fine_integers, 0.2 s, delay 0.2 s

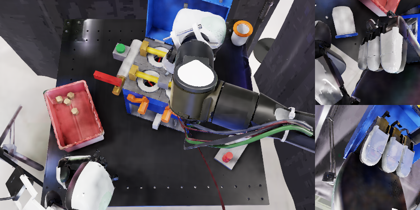R 506 -50 155, 28 54 -80, -92 38 -6, 16, tips 33 91 70, 33 49 75, 25 75 6, 39 75 -6, 52 74 -22. L 271 163 69, 32 42 -85, 80 -59 1, 66, tips 21 -113 72, 19 -23 75, 23 -72 9, 39 -70 -3, 56 -67 -12. Camera 149 -8 721, 40 -1 -92, 0 -100 1
50577,-5047,15529,-14346,20977,4075,1622,3298,9089,6969,3340,4854,7466,2458,7471,616,3937,7501,-604,5215,7413,-2238,27134,16283,6868,-25042,-12681,-7221,6555,2094,-11349,7171,1940,-2332,7484,2273,-7215,878,3914,-7041,-327,5576,-6705,-1214

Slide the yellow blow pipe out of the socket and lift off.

50577,-5047,15530,-14339,20976,4057,0,3297,9095,6970,3340,4849,7468,2458,7471,616,3937,7501,-605,5216,7413,-2236,27172,16259,2609,-25106,-12555,-7111,7196,2105,-11264,7166,1947,-2367,7480,2272,-7215,877,3914,-7041,-327,5575,-6705,-1214
